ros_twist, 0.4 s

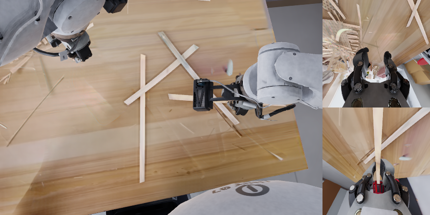R 290 -188 43, 0 0 -100, 98 -21 0, 11. L 426 172 157, 0 0 -100, -85 -53 0, 40. Camera 181 160 857, 14 -20 -97, -17 -97 18

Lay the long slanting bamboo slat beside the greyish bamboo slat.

right_twist: {linear: {x: -0.027, y: 0.080, z: -0.004}, angular: {x: 0.00, y: -0.01, z: 0.70}}
right_gripper: {position: 0.000}
left_twist: {linear: {x: 0.000, y: 0.000, z: 0.000}, angular: {x: 0.00, y: 0.00, z: 0.00}}
left_gripper: {position: 0.041}
